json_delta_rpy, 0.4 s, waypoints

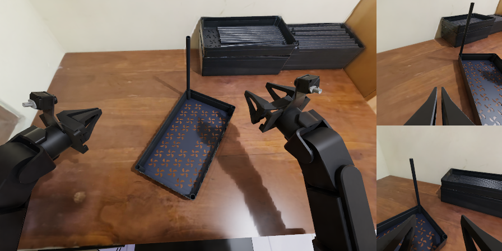R 497 -149 220, 91 40 -11, 40 -91 0, 61. L 456 255 191, 84 -44 -31, -47 -88 0, 6. Base. Camera 221 28 537, 49 0 -87, -1 -100 0

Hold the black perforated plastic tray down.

{"right": {"position": {"x": 0.1, "y": 0.0, "z": 0.1}, "rotation": {"roll": 0.0, "pitch": 0.0, "yaw": -0.1}, "grip": 0.60}, "left": {"position": {"x": 0.1, "y": 0.1, "z": -0.1}, "rotation": {"roll": 0.0, "pitch": -0.1, "yaw": 0.0}}, "base": {"forward": 20.3, "left": 0.0, "turn_left": 0.0}}
